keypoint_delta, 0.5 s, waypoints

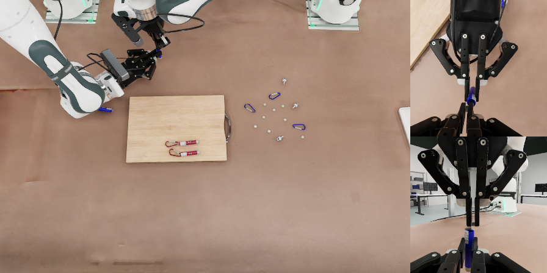R -161 943 618, 78 -1 62, 62 1 -78, 13. L -148 902 623, 5 100 3, -62 1 78, 7. Camera 1030, 0 95 32, 100 0 0

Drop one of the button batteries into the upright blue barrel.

R500501501507499490491499510 L490508498500500494492500506
